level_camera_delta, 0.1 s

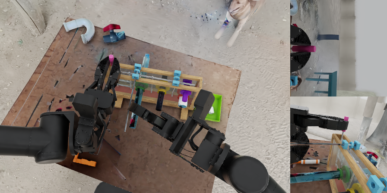R -33 655 245, -72 40 57, 46 89 -5, 4. L -100 624 378, 21 1 98, 98 0 -21, 13. Camera 845, 0 92 39, 100 0 0

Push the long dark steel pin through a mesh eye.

R501500506500500500496 L500500500500500500487
